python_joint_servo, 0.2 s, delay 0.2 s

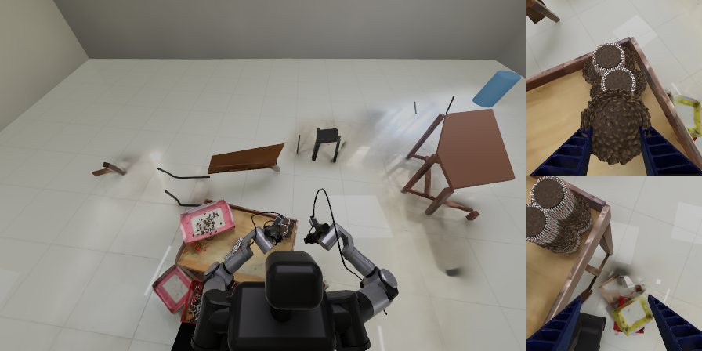R joints -30 -57 24 -117 -50 83 -59, 404 -245 151, 39 11 -91, 26 -97 0, 83. L joints -40 17 -35 -104 21 80 73, 438 -37 153, 49 -37 -79, -61 -79 -1, 50. Camera -54 62 1333, 62 -1 -79, -1 -100 1
right.servo_j([-0.531, -0.991, 0.426, -2.040, -0.879, 1.443, -1.032])
right.gripper.move(0.083)
left.servo_j([-0.695, 0.288, -0.612, -1.819, 0.370, 1.403, 1.265])
left.gripper.move(0.050)

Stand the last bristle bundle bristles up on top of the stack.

right.gripper.move(0.084)
left.servo_j([-0.757, 0.316, -0.643, -1.784, 0.411, 1.378, 1.218])
left.gripper.move(0.037)
